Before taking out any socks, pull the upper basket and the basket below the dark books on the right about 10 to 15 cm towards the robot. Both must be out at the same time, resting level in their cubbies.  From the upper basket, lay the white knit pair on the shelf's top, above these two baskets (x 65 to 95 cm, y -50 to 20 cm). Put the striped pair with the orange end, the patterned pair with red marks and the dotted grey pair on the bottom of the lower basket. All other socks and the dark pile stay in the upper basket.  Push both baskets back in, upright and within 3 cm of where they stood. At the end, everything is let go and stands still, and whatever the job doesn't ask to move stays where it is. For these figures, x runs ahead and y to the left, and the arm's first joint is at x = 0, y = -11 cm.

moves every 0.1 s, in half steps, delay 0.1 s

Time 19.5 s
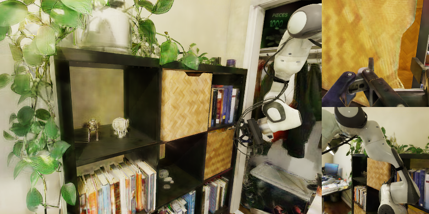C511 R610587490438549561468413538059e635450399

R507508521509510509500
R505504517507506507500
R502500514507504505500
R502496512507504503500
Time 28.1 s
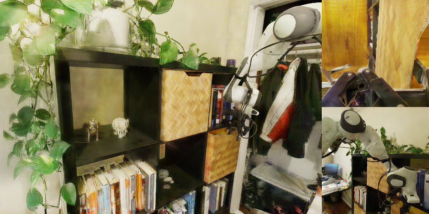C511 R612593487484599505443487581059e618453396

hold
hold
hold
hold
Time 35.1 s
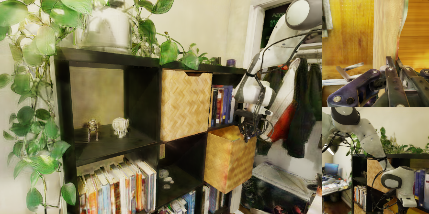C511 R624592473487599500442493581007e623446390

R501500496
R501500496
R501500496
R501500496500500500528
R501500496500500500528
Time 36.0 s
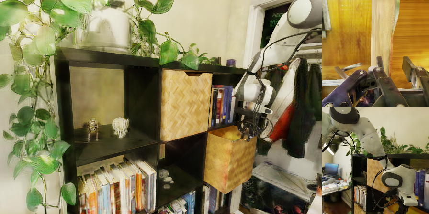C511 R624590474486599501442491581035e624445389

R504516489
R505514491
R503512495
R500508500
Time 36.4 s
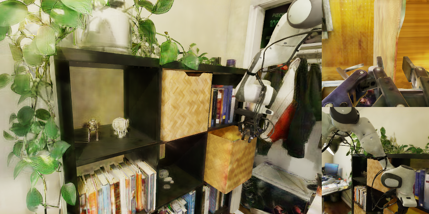C511 R624591472486599500443492582035e624445389

R501506504
R499504506
R499456504
R500408502
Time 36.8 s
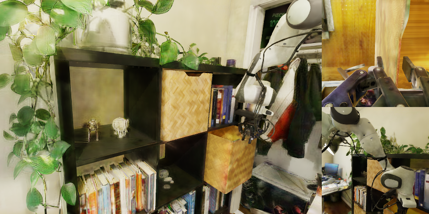C511 R625592471487599499442493581035e624445388

R480370489504502501500
R457346468505504505500
R433344443505504509500
R424348427506504511500
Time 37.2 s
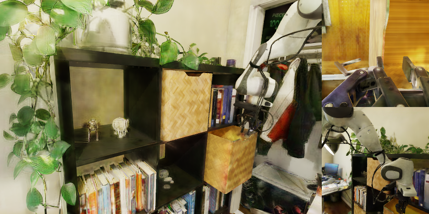C511 R622577474489599504441490580035e628439381

R421356419504506514500
R425360418504506514500
R429362420504506514500
R430362424506506511500
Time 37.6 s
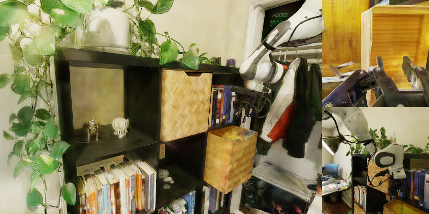C511 R610559468485598508442484580035e639431366

R430364426506506511500
R428366428507506509500
R429370430507504509500
R431376434509506507500
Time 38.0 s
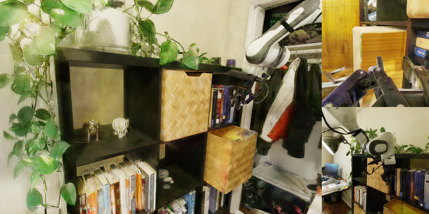C511 R597540461478597513443477579035e651427352

R430382440511506506500
R427388444513506506500
R423396449517506506500
R420402451517508504500
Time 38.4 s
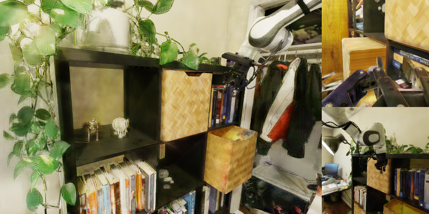C511 R580519452472594521445466576035e659428341

R413406459521508505500
R406408468523508507500
R412420481523508507500
R420432490521508505500
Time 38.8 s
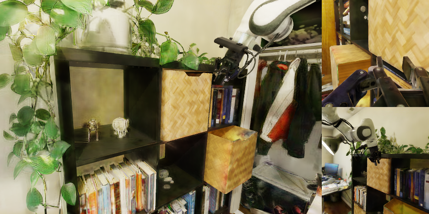C511 R564506444468590530446457572035e660428336

R431444498519508505500
R453458507515508504500
R459466512512508502500
R464472516512508502500
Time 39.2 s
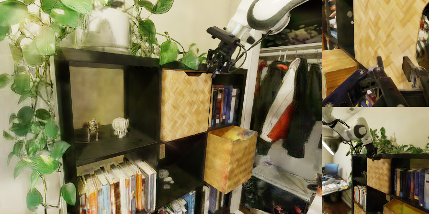C511 R552498441465586538447449568035e659428334

R464474516512508502500
R466478515510508502500
R472480514508508501500
R476482516506508501500
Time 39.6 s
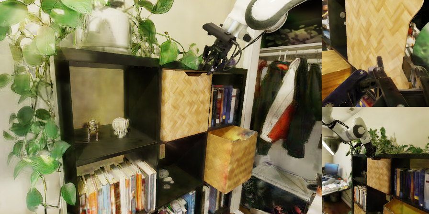C511 R547495440464583542448445565035e657428333

R480482517506508501500
R483484519506508501500
R482484517506508501500
R482484517506508501500
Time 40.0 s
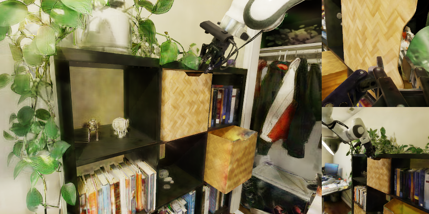C511 R544494439464582543449443564035e656428334

R486486516506508501500
R491490518504508501500
R495492519504508501500
R499492520502508502500
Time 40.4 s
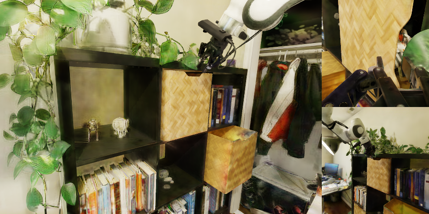C511 R542493439463582545449442564035e655428334

R499492518502506502500
R499492518502506500500
R498494514
R498496510
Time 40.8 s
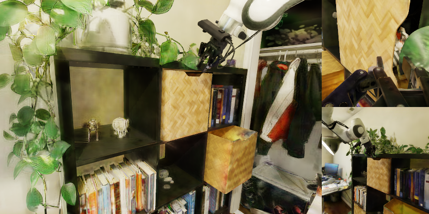C511 R542492441464581546450441564035e654427334

R499498504
hold
hold
R504500497
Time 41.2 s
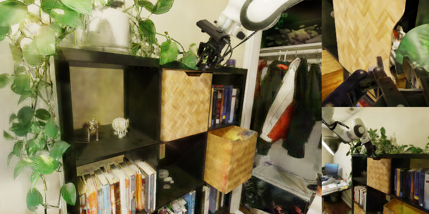C511 R541491442464581547451441564035e653427335

R504502497
R504502497
R504502497
R504502497
R504502497
R504502497
R495518507
R487536518502500500500
R480550527
R474552530
R472546529
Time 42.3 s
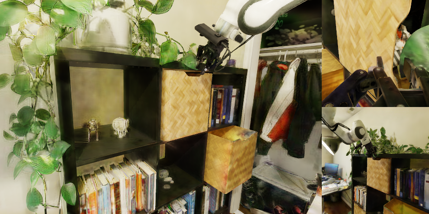C511 R541496444466581547450442564035e651427337

R477530522503500506500
R478520517503500508500
R480514515503500508500
R482512515503500506500
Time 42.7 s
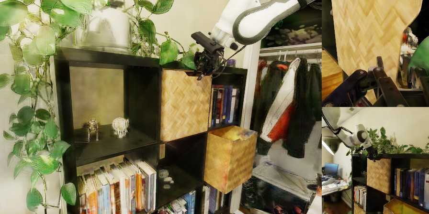C511 R539501446466581547450442565035e647427340

R484514515503500506500
R482514515503498506500
R482514515503498506500
R482512515503498506500
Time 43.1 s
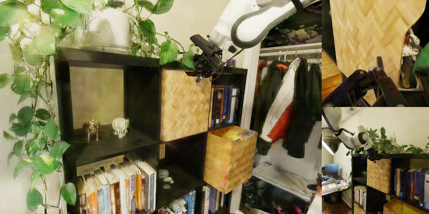C511 R538504448466581547451442565035e645427342

R484506513
R487502510
R487498508
R489496506
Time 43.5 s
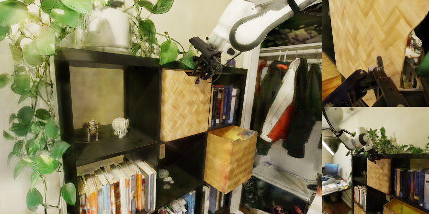C511 R537506449465581547451442565035e644427343

R489496506
R489496506
R491498505
R495500505
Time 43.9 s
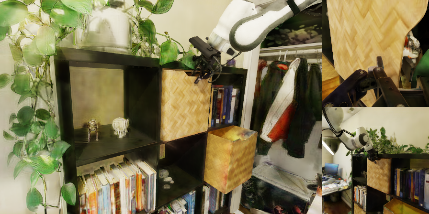C511 R536505449464580548451440564035e644427343

hold
hold
hold
hold
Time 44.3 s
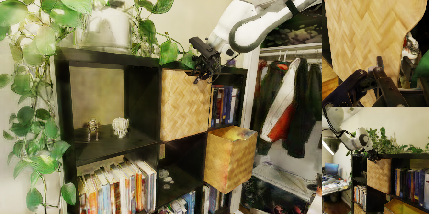C511 R536505449463580548452440563035e644427344

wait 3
R500500500500500500465
R498500502500500500465
R500496500493500495469
R502494498486500490479
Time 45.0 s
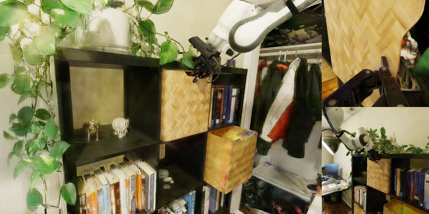C511 R536505450463580548452439563022e644427344

R503490495488500490479
R505488493489500492480
R506484489493498495490
R510482484494498499490
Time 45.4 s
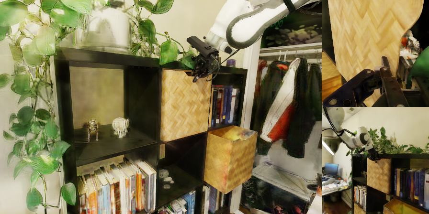C511 R536505450467583546450444566020e643427345

R513480478
R516480473
R523478464482498491490
R528474455471498480490
R533472449459498472490
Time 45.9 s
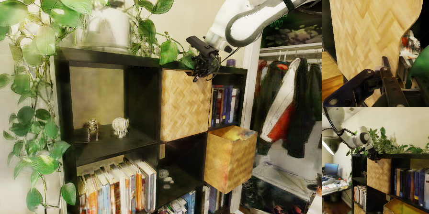C511 R536505449469585543450447568018e643427345

R530472445455496470484
R524472446464494479486
R519472449476494489488
R518472447485494496489
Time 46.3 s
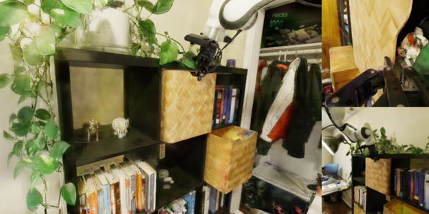C511 R541504445482594529445466576012e641427346

R522470442488494500490
R527468435490494500490
R532466430490494501490
R535466426492494501490
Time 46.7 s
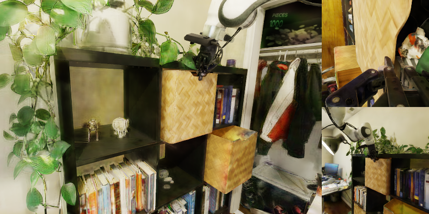C511 R542503443484595527444469577011e642427346

R539468423492494503490
R541468421492494503490
R541468421495494505490
R541468421495494505490
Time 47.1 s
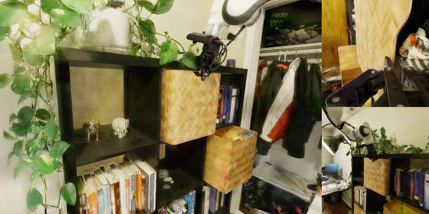C511 R544503439485595526444470577010e644427344

R541468423495494505491
R541468423495494505491
R539468423495494505491
R537468426495494505491
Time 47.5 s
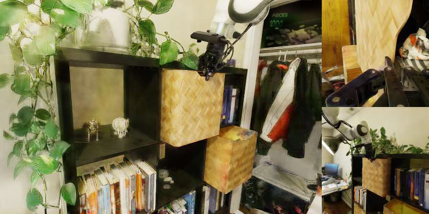C511 R548503434485596526443471577010e648427340

R536468428495494505491
R532472430497494507491
R529476435497494507491
R526476442497494507491
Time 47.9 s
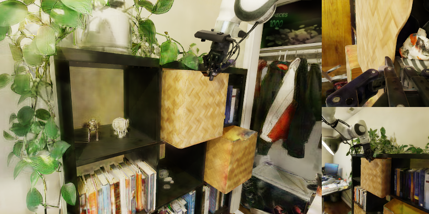C511 R551503431485596526443471577010e651427336

R520476446495496507491
R517476449495496507491
R515478453495496505491
R513478455495496505491
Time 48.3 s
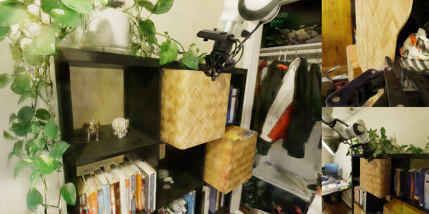C511 R552503429485596526443471577010e653427334

R512484456495496505491
R512490456495496505491
R512494456495496505491
R512494456495496507491
R512494458495496507491
R510494458495496507491
R510492460495496507491
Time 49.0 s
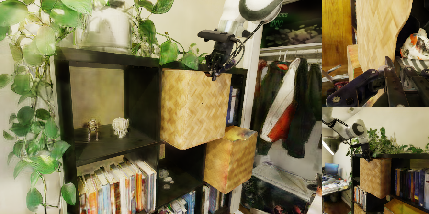C511 R553504428485595526443471577010e653427334

R508492460495496507491
R508492462495496505491
R507490465497496505491
R504488473499496504491
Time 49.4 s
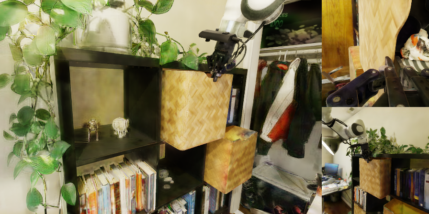C511 R554504426484596524444471577009e655428333

R502484484500494502492
R497484492
R494484499
R492484501
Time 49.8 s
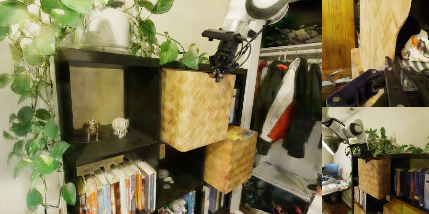C511 R555505423483596523443471577009e657428331

R492484503
R492484503
R492486503
R494486503
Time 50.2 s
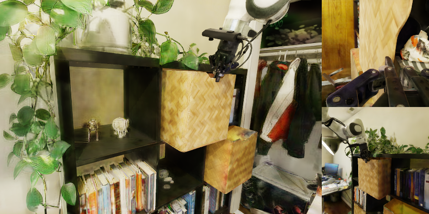C511 R555504423483596523442471576010e657428330

R495488505
R497492505
R499494504
R499496504
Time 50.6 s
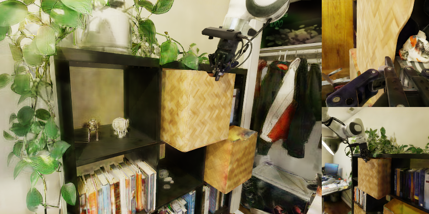C511 R554503423482596524442471576010e657428330

R499496504
R499498504
R499498504
R499498504
R499498504
R499498504
R499498504
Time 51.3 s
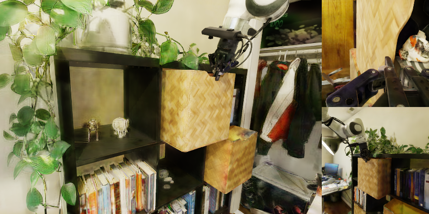C511 R554503423483596523442471576010e657428330

R499498504
R499498504
R499498504500502502540
R499498504500502502540
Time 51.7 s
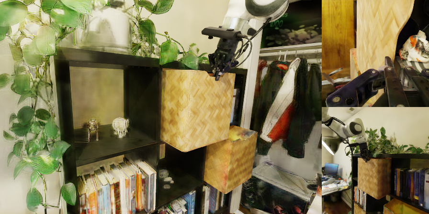C511 R554503423483596523442471576011e657428331

R501500504500502502540
R508526499498502498540
R513544494495502495532
R513546494493502495523
